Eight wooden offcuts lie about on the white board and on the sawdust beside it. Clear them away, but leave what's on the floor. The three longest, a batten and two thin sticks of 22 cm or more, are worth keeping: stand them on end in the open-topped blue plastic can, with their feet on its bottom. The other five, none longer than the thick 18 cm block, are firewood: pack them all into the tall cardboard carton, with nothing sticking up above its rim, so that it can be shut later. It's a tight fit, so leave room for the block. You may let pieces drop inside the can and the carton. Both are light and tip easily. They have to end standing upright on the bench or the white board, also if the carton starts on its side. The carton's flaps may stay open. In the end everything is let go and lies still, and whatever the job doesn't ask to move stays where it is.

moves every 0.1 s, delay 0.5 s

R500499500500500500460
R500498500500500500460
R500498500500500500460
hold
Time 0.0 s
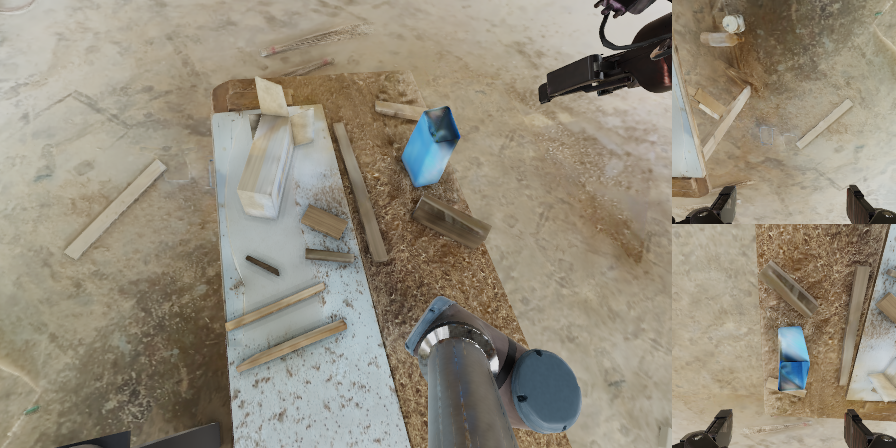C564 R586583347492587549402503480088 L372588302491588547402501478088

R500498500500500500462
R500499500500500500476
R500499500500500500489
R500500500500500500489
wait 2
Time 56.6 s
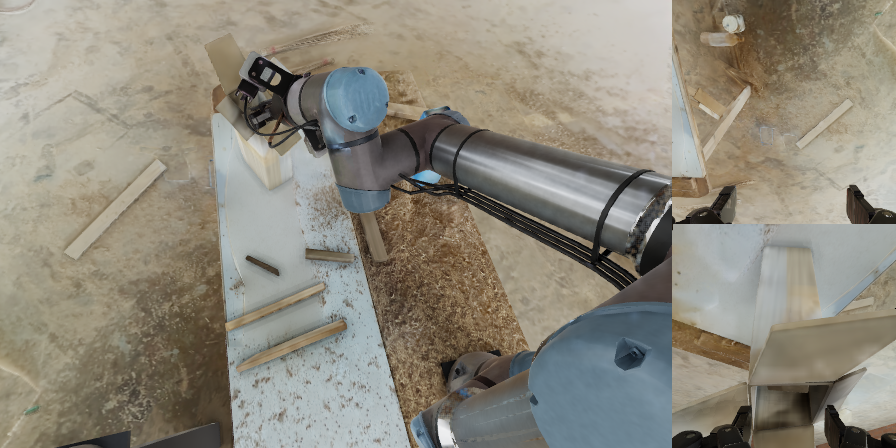C564 R473630378450565558424500435061 L372588302491588547402501478088

R502493498
R503485496
R500471495497497497500
R497460495495494493500
R489453499492490489508
R483450502489487485508
R475451505487485483508
R470452508485483481508
R466456511485483481500
R464460514484482480500
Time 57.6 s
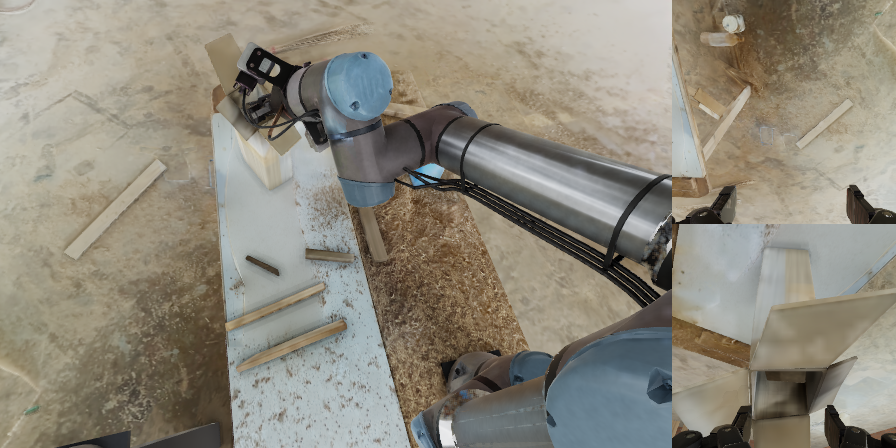C564 R473625377451567555426501433061 L372588302491588547402501478088

R462463516484482480500
R460465517484482480500
R459468518484482480500
R458469519484482480500
R468478514488486485500
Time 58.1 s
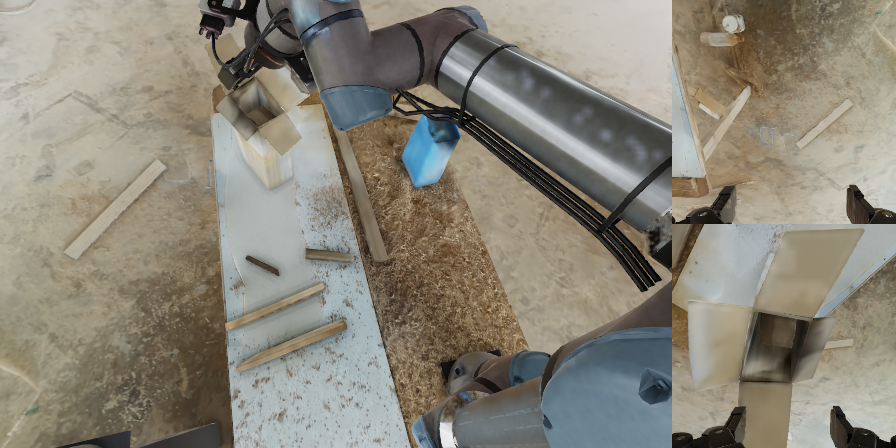C564 R466611379457582539437504422069 L372588302491588547402501478088

R479486509492491490500
R488494504495495494500
R494498502498497497500
R497500501
R498501501
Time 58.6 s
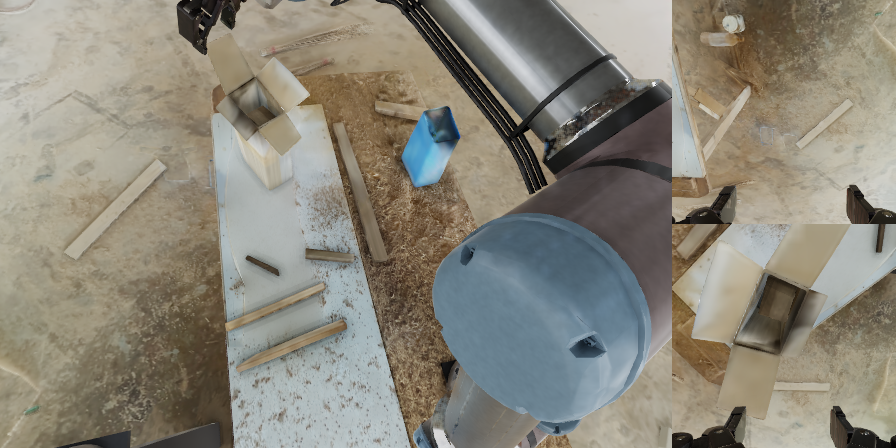C564 R453600384471594518453502412069 L372588302491588547402501478088

hold
hold
hold
hold
hold
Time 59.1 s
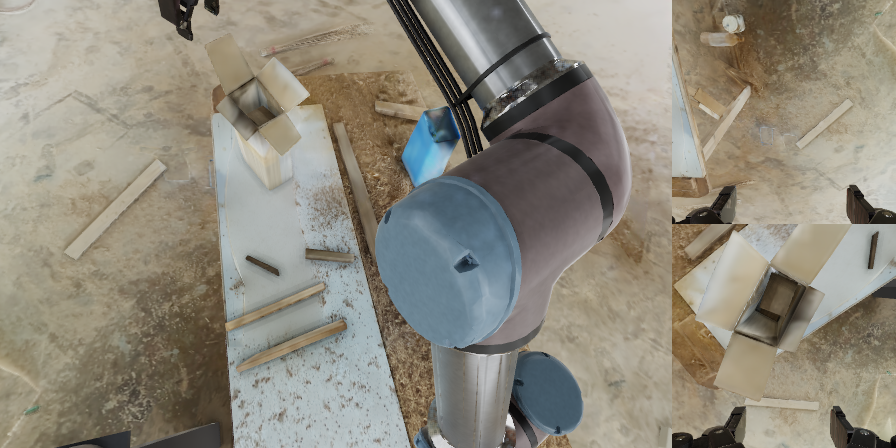C564 R449597386476597511459500409069 L372588302491588547402501478088

hold
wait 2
R501498500
R501497500
R501498500
hold
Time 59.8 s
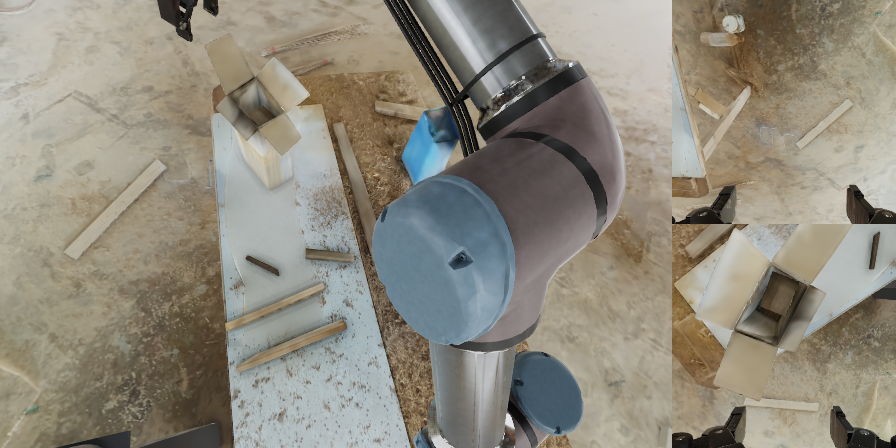C564 R449598386477597511459500409069 L372588302491588547402501478088

hold
hold
hold
hold
R506506507500500498500
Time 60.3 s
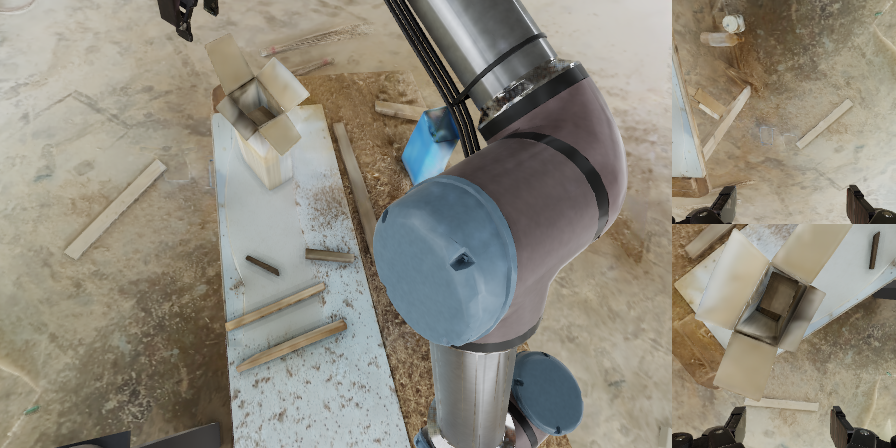C564 R449597386477597511459500409069 L372588302491588547402501478088

R523521525501499492500
R551542551501498483500
R585567579500496472500
R576560570500496475500
R603573584498494468500
R580556562498495476500
R609568574494492469500
R585553556495494476500
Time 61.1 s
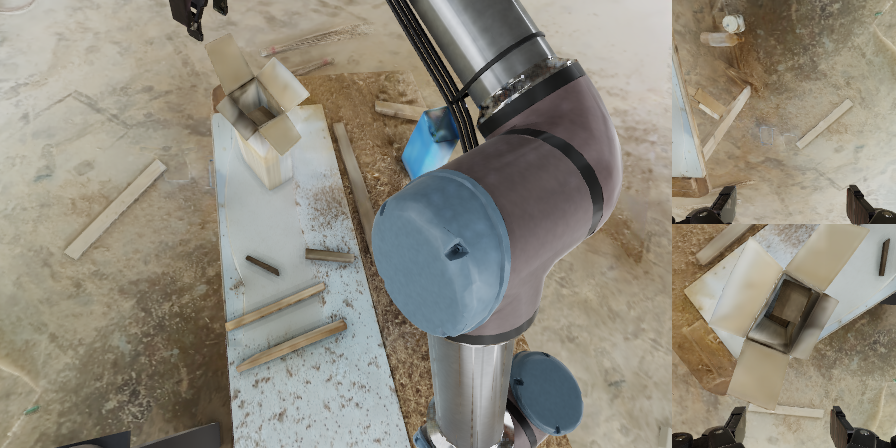C564 R454601391482598512460504409069 L372588302491588547402501478088

R614564566491491469500
R589549550492493476500
R615558557488490470500
R589544542490492477500
R608550546486490473500
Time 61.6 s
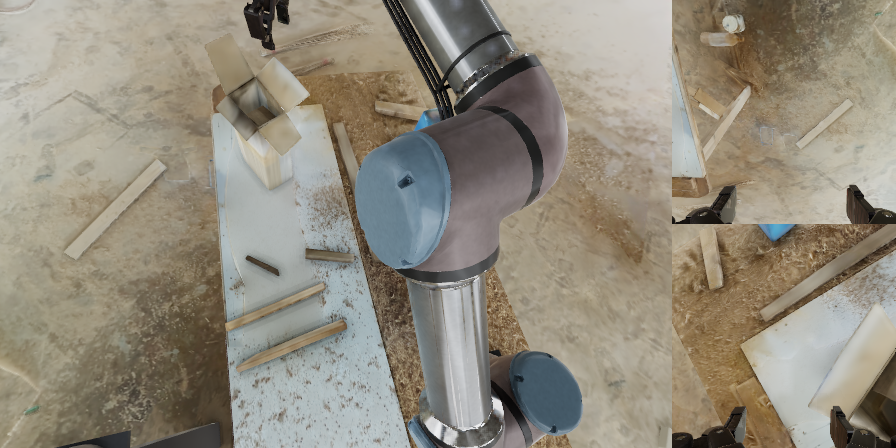C564 R478618412507599511466513407069 L372588302491588547402501478088

R616550545483489472500
R594540535486491477500
R590537531486492479500
R569529523488493484500
R548521516492495489500
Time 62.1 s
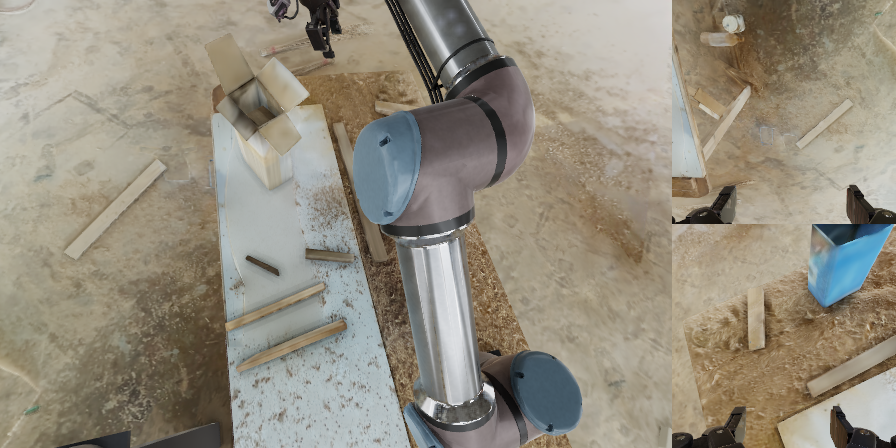C564 R511635431537593505479513403069 L372588302491588547402501478088

R531514510494497493500
R516509506497498496500
R508505503
R504504502
R502503501
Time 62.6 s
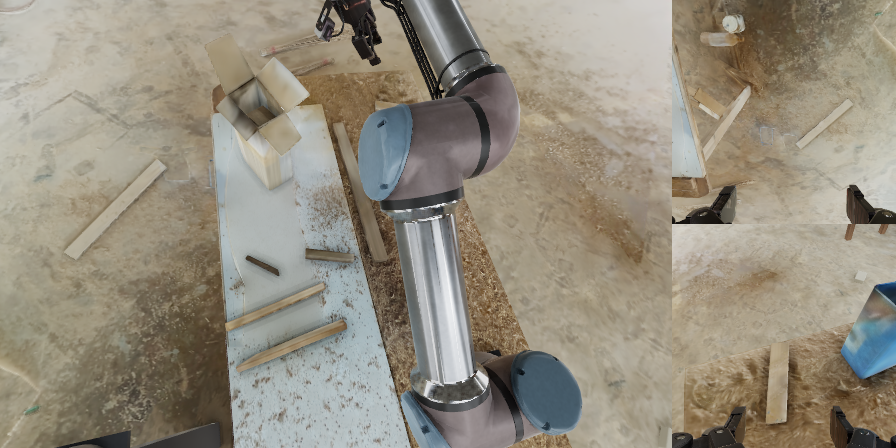C564 R539647442557582497490503401069 L372588302491588547402501478088

R501503501
R500503500
R499502500
hold
hold
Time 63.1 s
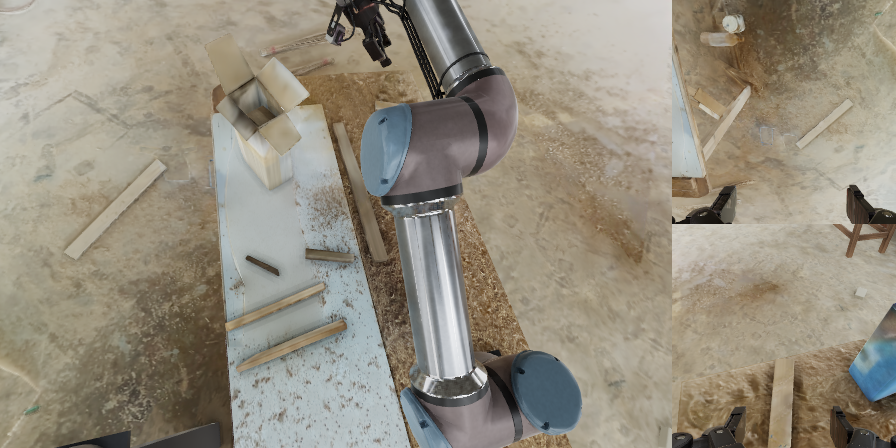C564 R544649444561579496492500400069 L372588302491588547402501478088

hold
hold
hold
R501511501
R505541505500502499500
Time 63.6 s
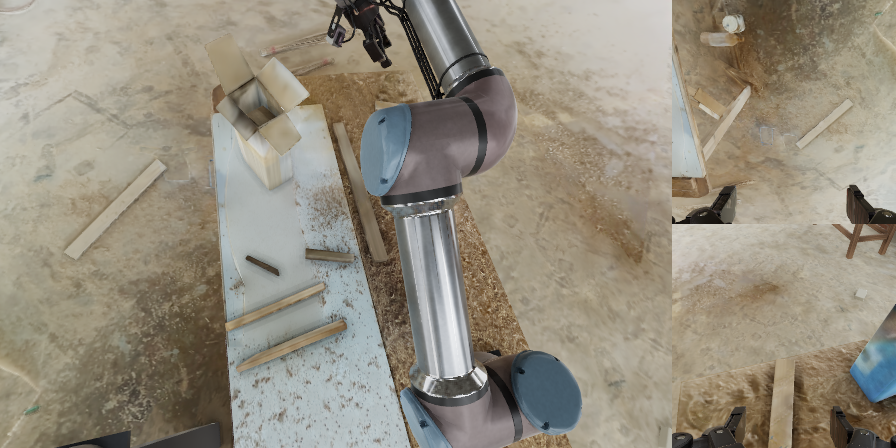C564 R545649444562579495493500400069 L372588302491588547402501478088

R511580506500503498500
R518614504499504497500
R518599503499504497500
R520603498499504497500
R518585495500503498500
R514562495
R510540496
R506522497
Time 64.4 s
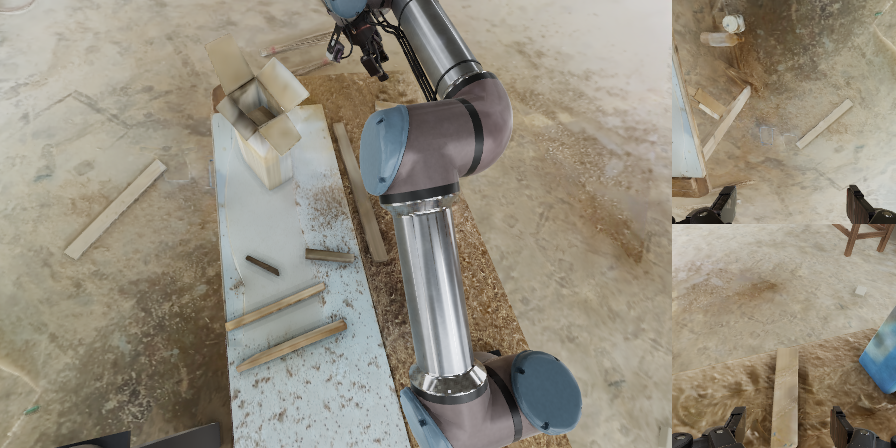C564 R546665445562578494491500400069 L372588302491588547402501478088

R504511498
R503506499
R502503499
R502502500
hold
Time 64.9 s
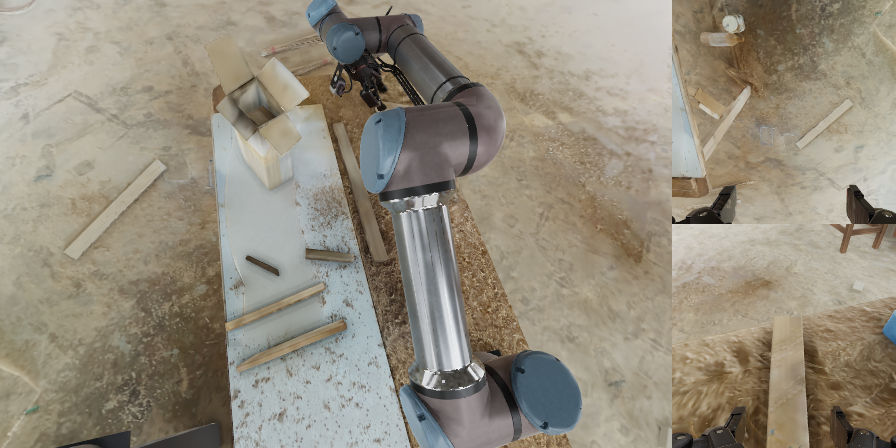C564 R550687445563577492488500401069 L372588302491588547402501478088

hold
hold
hold
hold
R499499500500500500460
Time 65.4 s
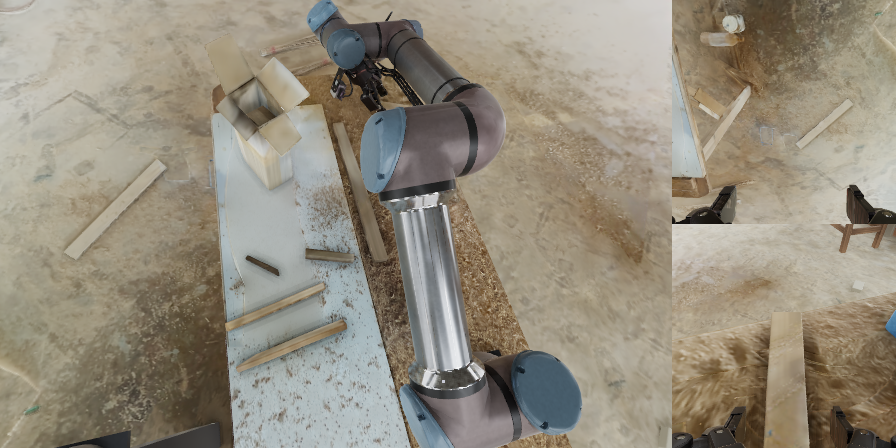C564 R551690444564577492488500401069 L372588302491588547402501478088

R499499500500500500460
R499499500500500500460
hold
R499500500500500500460
R500500500500500500460
R500500500500500500464
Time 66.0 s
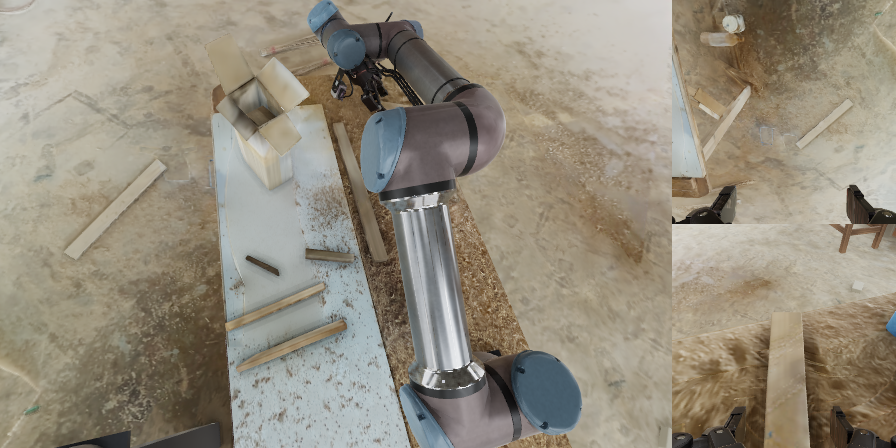C564 R551690444564577492488500401069 L372588302491588547402501478088

R500500500500500500464
R500500500500500500464
hold
hold
hold
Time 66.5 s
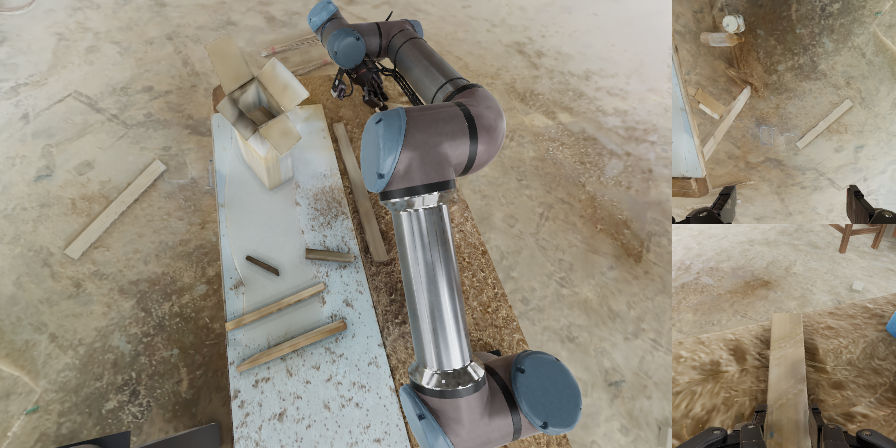C564 R551690444564577492488500401036 L372588302491588547402501478088

hold
R498486499
R496473497
R489451493503502504490
R483431489507504508490
R476418485512507513490
R480434486511506511490
R477432484513507514490
R474430482515508516490
R470423480517509518490
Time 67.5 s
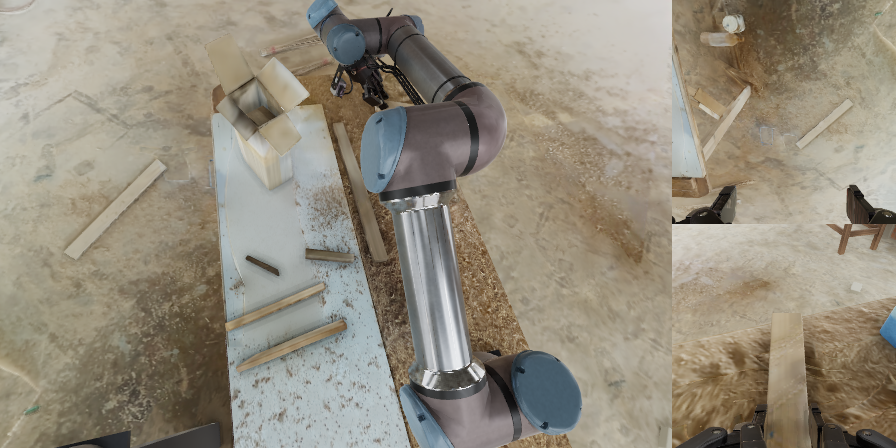C564 R551687444564577491487499401036 L372588302491588547402501478088

R466417477519511520490
R473434482515508516490
R471433480516509517490
R469431479516509518490
R466424477518510519490
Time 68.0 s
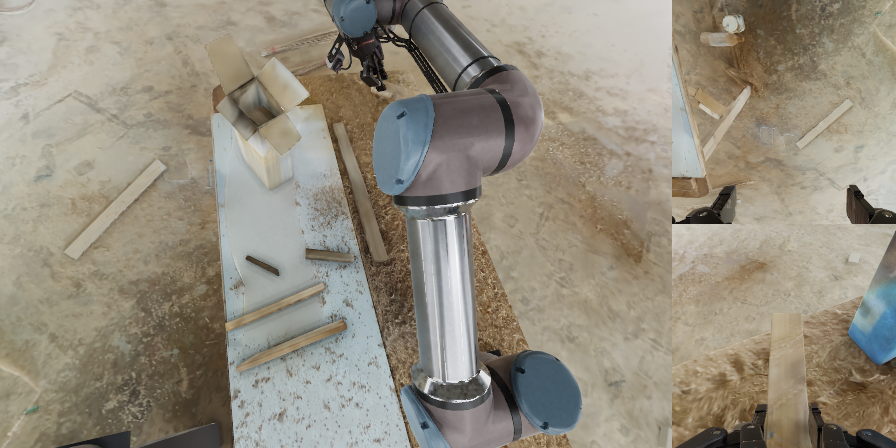C564 R543665439552585497480509403036 L372588302491588547402501478088

R473438481515508515490
R471435480515508516490
R469433479516509517490
R465426476518510519490
R462419474519511521490
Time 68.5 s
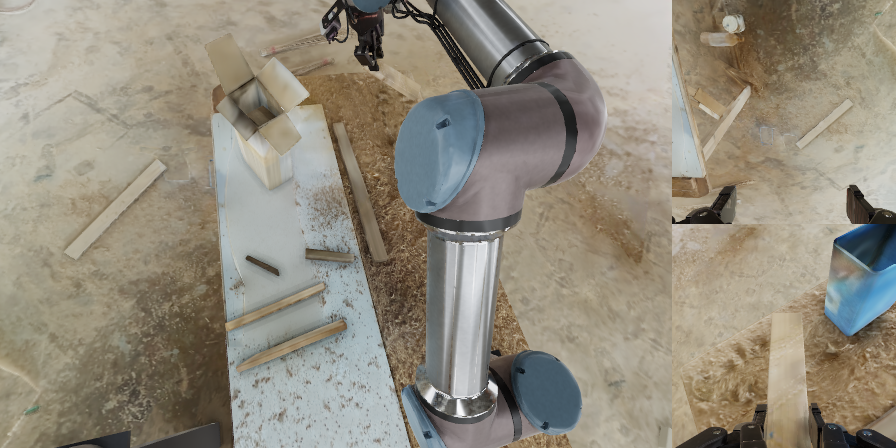C564 R534644433535593508467520408036 L372588302491588547402501478088

R470436479515508517490
R469434478516509517490
R468432477516509517490
R464426475518510519490
R461419473519511521490
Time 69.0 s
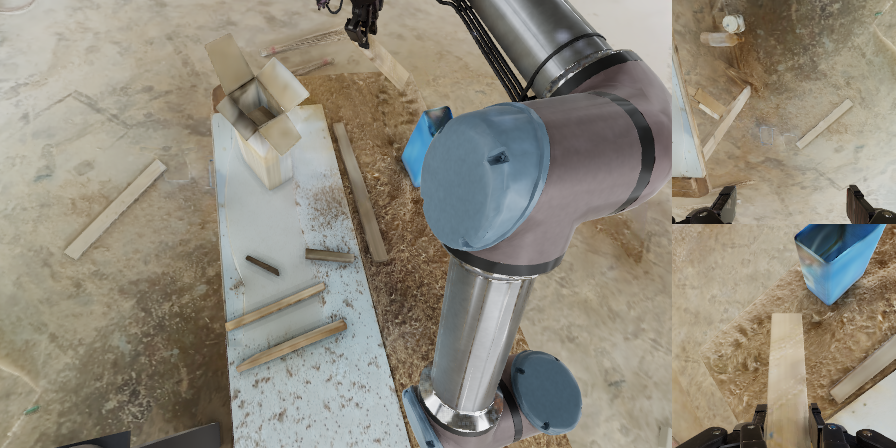C564 R525624427519596521454528415036 L372588302491588547402501478088

R470436478515508516490
R479455484511506512490
R488473490506503507490
R494485494503502504490
R498492497
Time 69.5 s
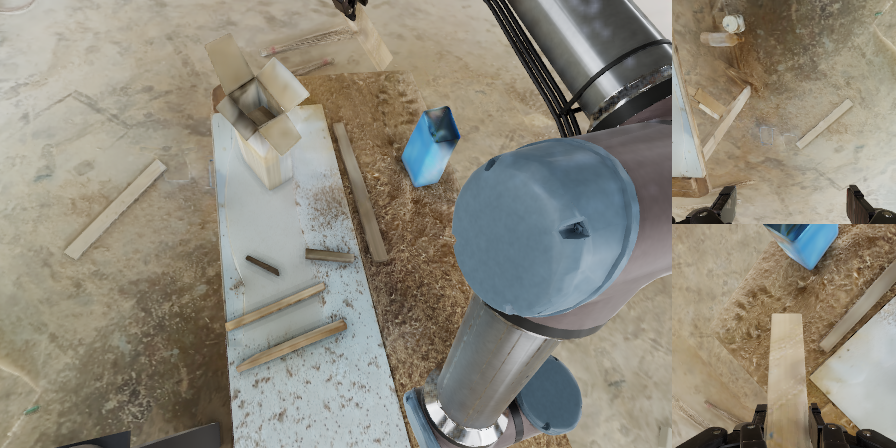C564 R515604420504593536441531426036 L372588302491588547402501478088

R499495498
R500497499
hold
hold
hold
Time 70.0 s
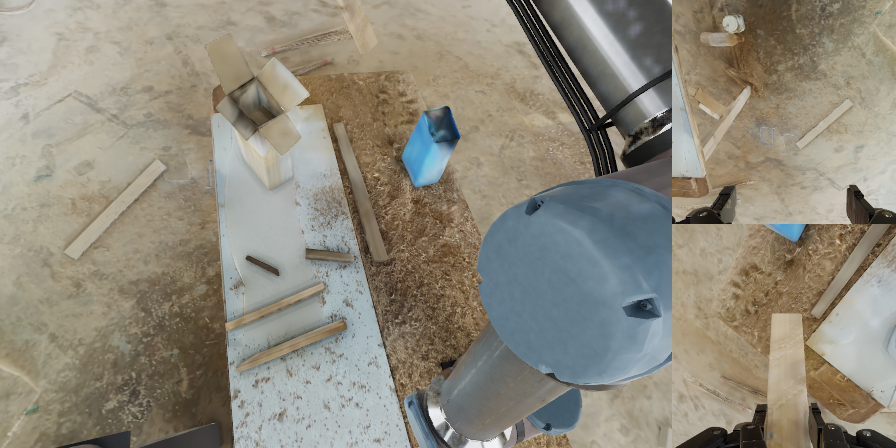C564 R509591416496589545433531433036 L372588302491588547402501478088

hold
hold
R495500498501500501490
R481499493504501505490
R459496484507501512490
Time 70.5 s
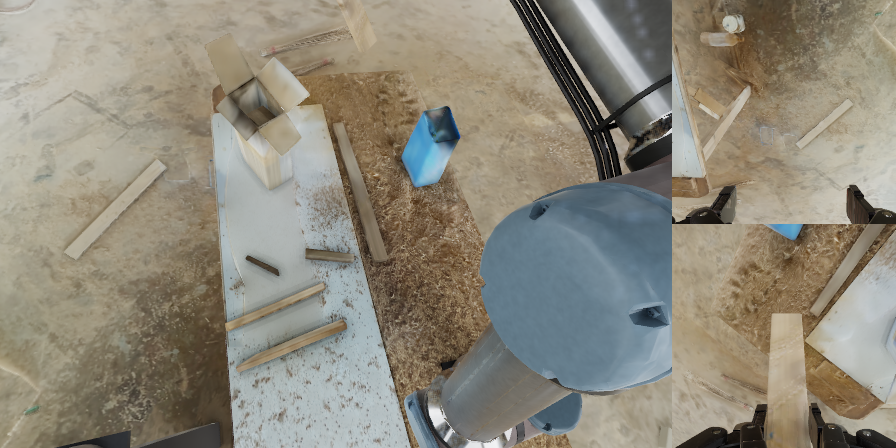C564 R509590415495589546432531433036 L372588302491588547402501478088

R436492471510502520490
R418489457512502528490
R406486444513502534490
R404483433512501537490
R409482427510500536490
R423483430507499533490
R442486442505498525490
R462490460503498517490
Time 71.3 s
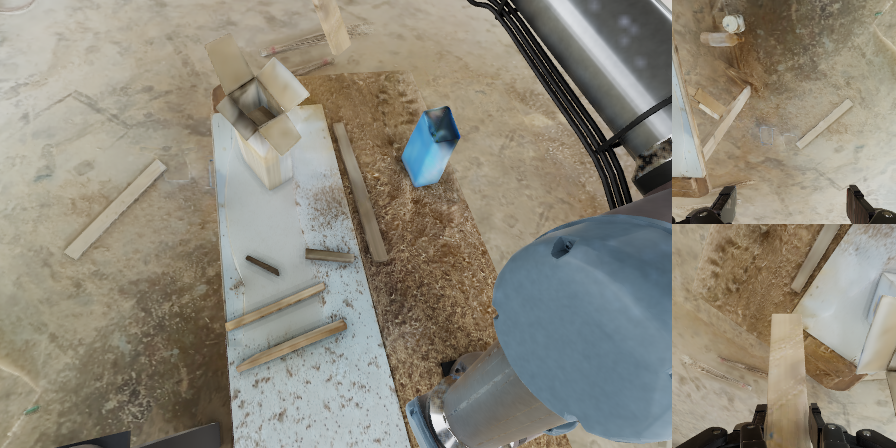C564 R495589409483584552427525436036 L372588302491588547402501478088

R478494475502499510490
R489497487501499505490
R494498493
R497499497
R498499498
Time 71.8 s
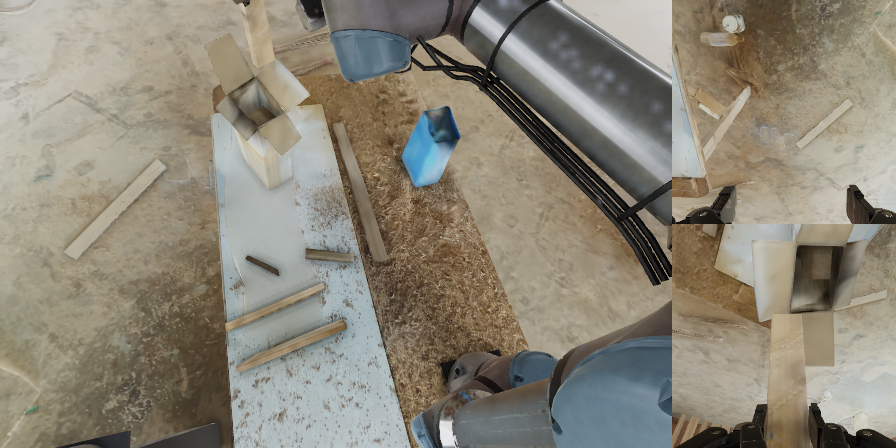C564 R471584390457568559422505438036 L372588302491588547402501478088

hold
hold
hold
hold
hold
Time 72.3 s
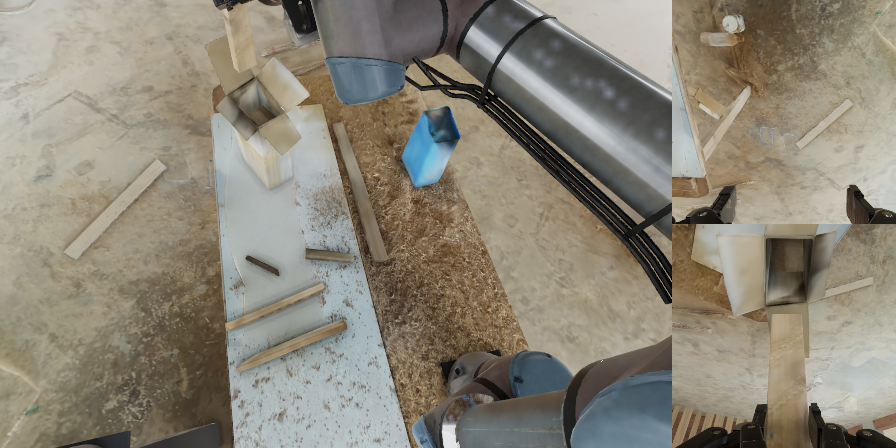C564 R467583385452564560422501437036 L372588302491588547402501478088

R500511503
R500538508
R500575513
R503612514499501500490
R507634510
R507609506
R510603499
R510580496
R508557496
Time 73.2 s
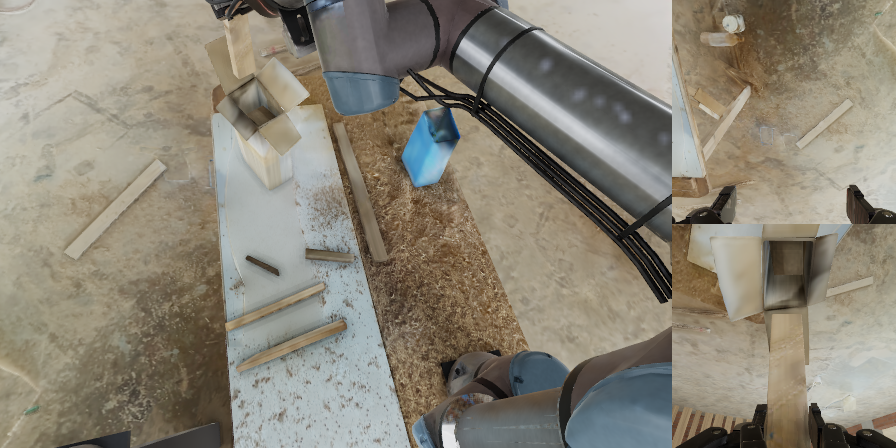C564 R466590386452564560422500437036 L372588302491588547402501478088

R506537497
R504521499
R502512500
R501506500
R501502501
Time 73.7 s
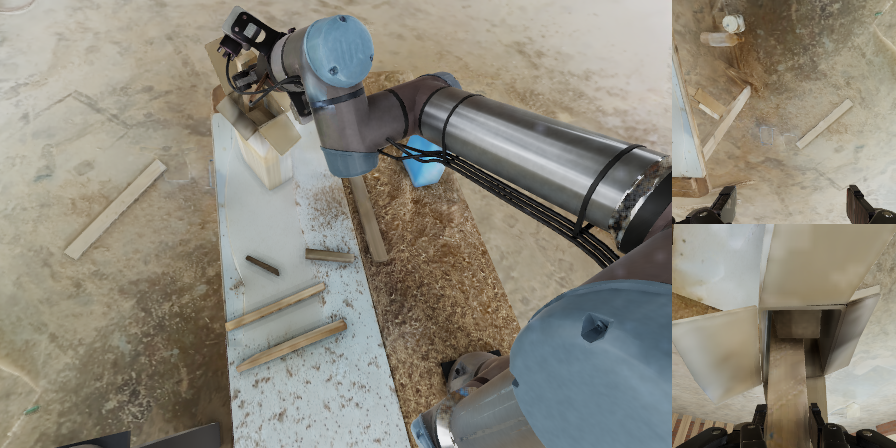C564 R468622387452564560422500438036 L372588302491588547402501478088

hold
R500497501
R499496501
R499496500
R499496500
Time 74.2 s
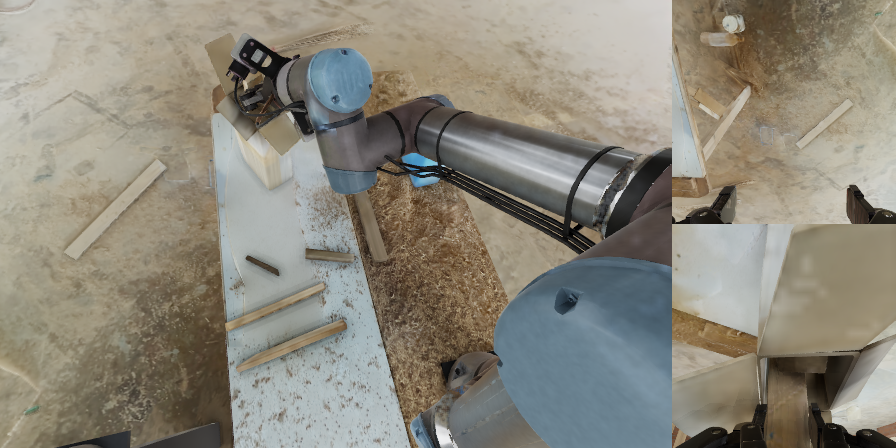C564 R469629387452565560422500438036 L372588302491588547402501478088

R499497500
R500498499
R500498499
hold
hold
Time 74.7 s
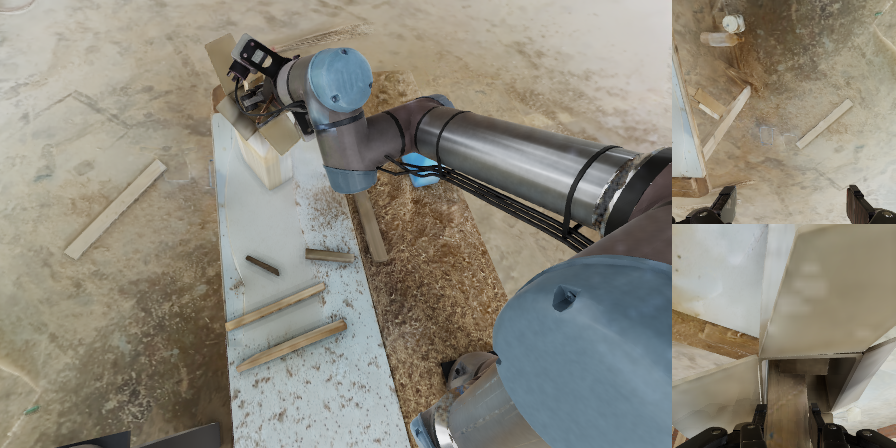C564 R470630387453565560422500438036 L372588302491588547402501478088

hold
hold
hold
hold
hold
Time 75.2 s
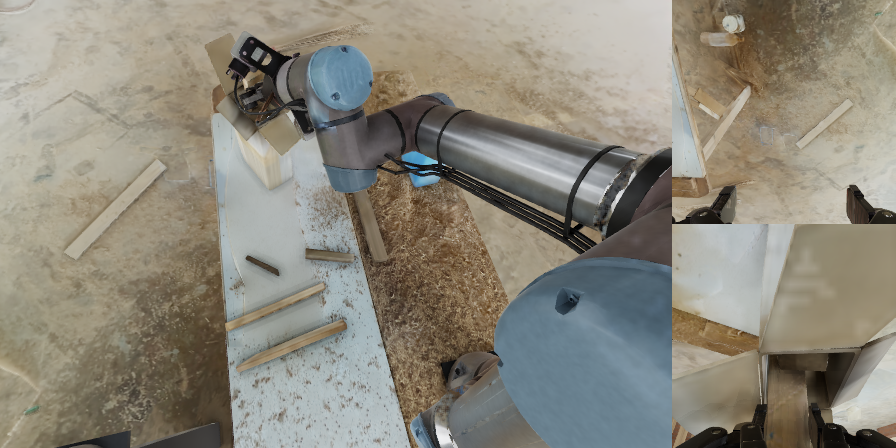C564 R469629387453565560422500438036 L372588302491588547402501478088

hold
R500500501500500500514
R500500501500500500514
R500500501500500500514
R500500501500500500514
R500500501500500500512
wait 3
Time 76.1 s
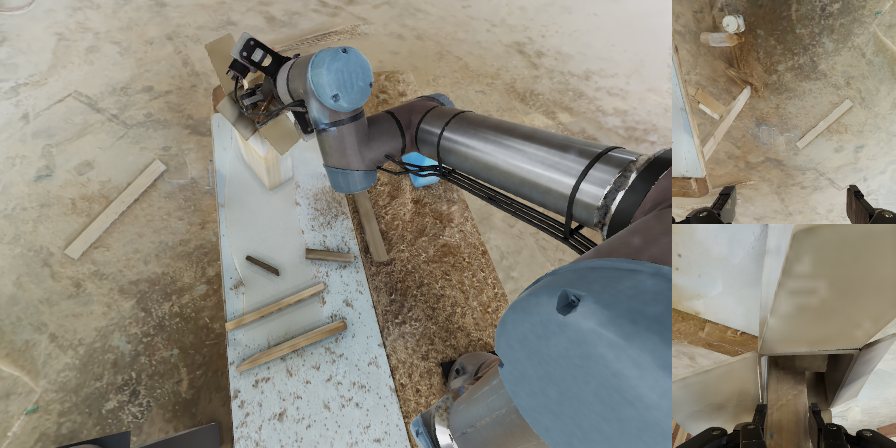C564 R470629387452565560422500438037 L372588302491588547402501478088

hold
hold
hold
hold
R503489496
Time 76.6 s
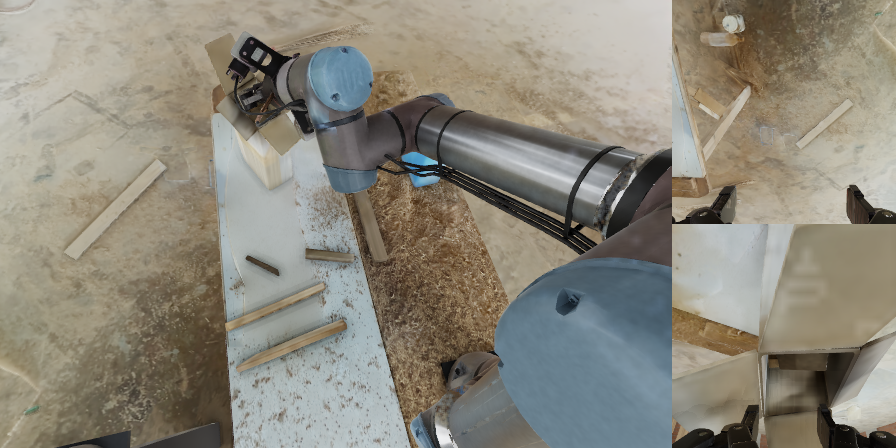C564 R469629387452565560422500438050 L372588302491588547402501478088

R505478492
R509459487
R511442484
R511430485
R510422486
R508438490
R505456493
R503473495
R502485497
R501492498
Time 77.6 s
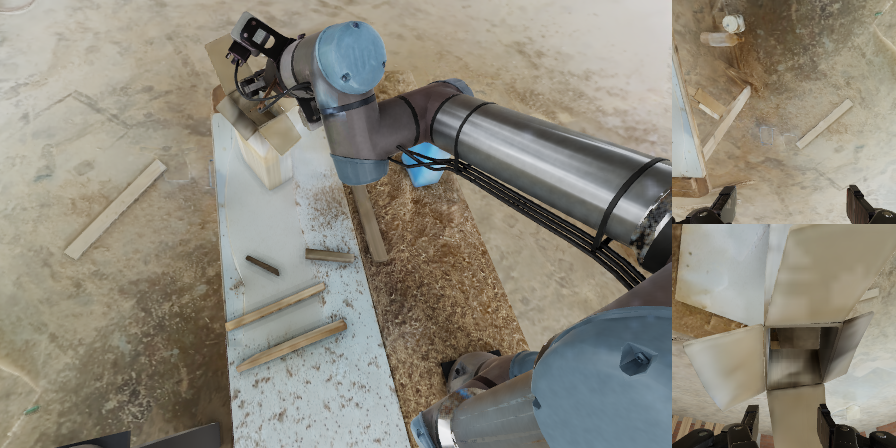C564 R472617384453565559422500438050 L372588302491588547402501478088

R501495499
R500497499
hold
hold
hold
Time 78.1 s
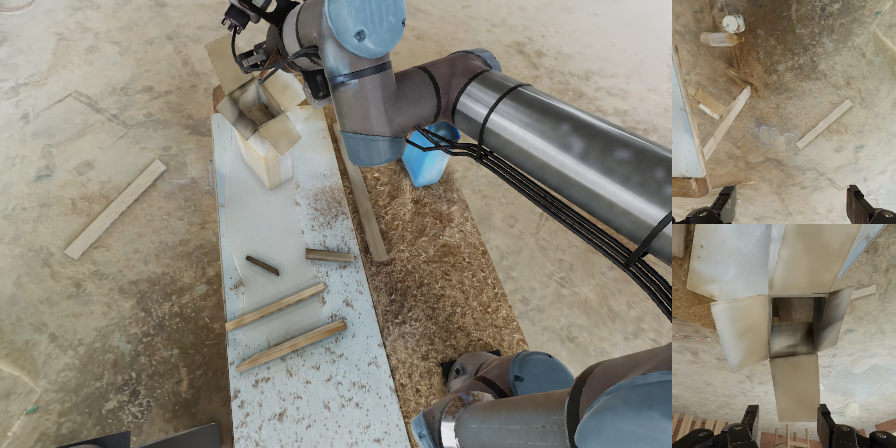C564 R473605382453565560422500438050 L372588302491588547402501478088

hold
hold
R499503498499500499500
R495509493496499497500
R490517484493498493500
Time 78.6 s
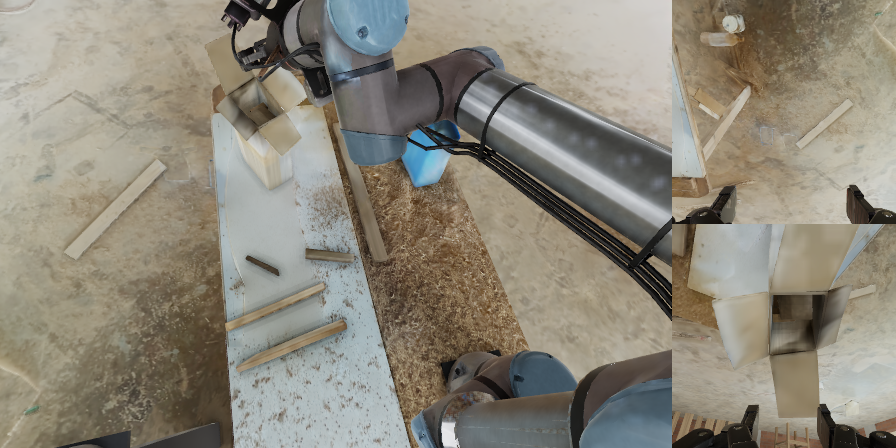C564 R474604382452565560422500438050 L372588302491588547402501478088

R485526474489497489500
R481536462485495484500
R479543449482494480500
R479547438480492476500
R482548428479491473500
R487546421479489471500
R493542417480488470500
R499536417481488470500
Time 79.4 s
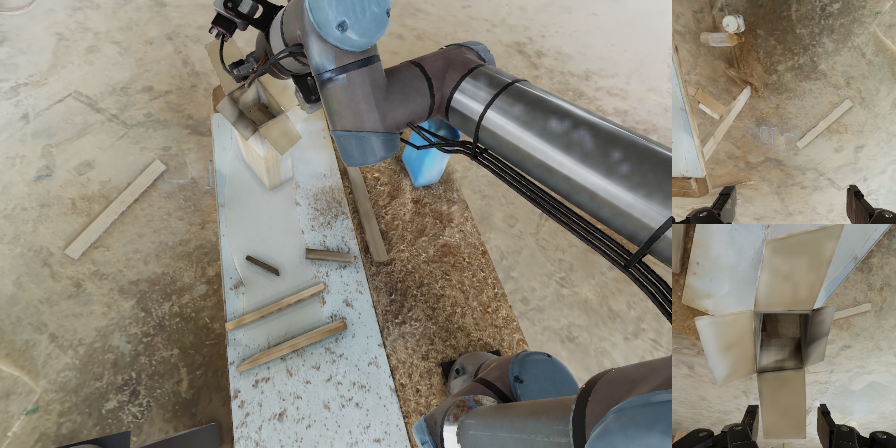C564 R470609376457573553423501436050 L372588302491588547402501478088

R504529421483488471500
R508523429486489473500
R509516440489490477500
R508511455492492483500
R506507471495495489500
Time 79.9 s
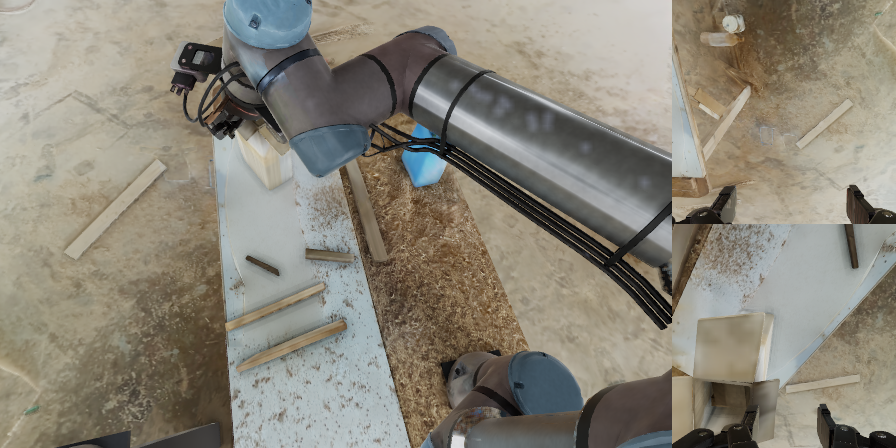C564 R466622355475591533431508428050 L372588302491588547402501478088

R504504483497497493500
R502503492498498496500
R501502496
R501502498
R500502499
